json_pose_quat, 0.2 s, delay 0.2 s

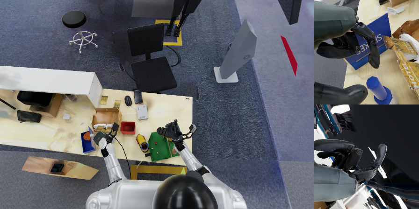R 384 -97 372, -31 8 95, 93 24 28, 65, tips 23 81 132, 2 172 141, -23 94 76, -48 99 82, -69 120 74. L 411 383 123, 20 -18 -96, -58 -81 3, 33, tips 20 -64 80, 10 -140 139, -18 -101 65, -33 -120 76, -54 -128 64. Camera 46 55 1357, 45 -2 -89, -1 -100 2
{"right": {"position": [0.384, -0.097, 0.372], "rotation": [0.773, 0.064, -0.148, -0.614], "gripper": 0.065, "thumb": [0.023, 0.081, 0.132], "index": [0.002, 0.172, 0.141], "middle": [-0.023, 0.094, 0.076], "ring": [-0.048, 0.099, 0.082], "little": [-0.069, 0.120, 0.074]}, "left": {"position": [0.411, 0.383, 0.123], "rotation": [0.056, 0.944, -0.301, 0.125], "gripper": 0.033, "thumb": [0.020, -0.064, 0.080], "index": [0.010, -0.140, 0.139], "middle": [-0.018, -0.101, 0.065], "ring": [-0.033, -0.120, 0.076], "little": [-0.054, -0.128, 0.064]}}

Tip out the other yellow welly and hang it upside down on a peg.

{"right": {"position": [0.385, -0.096, 0.373], "rotation": [0.773, 0.065, -0.148, -0.614], "gripper": 0.071, "thumb": [0.023, 0.082, 0.132]}, "left": {"rotation": [0.056, 0.944, -0.302, 0.124], "gripper": 0.077, "thumb": [0.019, -0.059, 0.076], "index": [0.012, -0.160, 0.143]}}
